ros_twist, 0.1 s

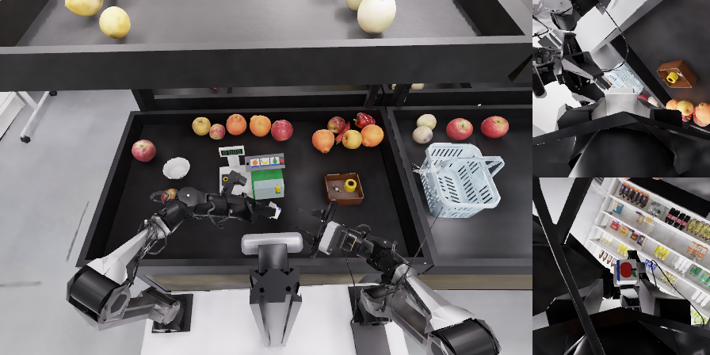R 183 -83 342, 49 87 -3, -77 42 -47, 42. L 209 -3 350, 10 -89 -44, 65 39 -65, 37. Camera -160 -4 1084, 54 0 -84, -3 -100 -2

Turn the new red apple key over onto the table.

right_twist: {linear: {x: 0.000, y: 0.000, z: 0.000}, angular: {x: 0.00, y: 0.00, z: 0.00}}
right_gripper: {position: 0.043}
left_twist: {linear: {x: 0.007, y: -0.002, z: -0.007}, angular: {x: 0.04, y: -0.02, z: 0.00}}
left_gripper: {position: 0.000}
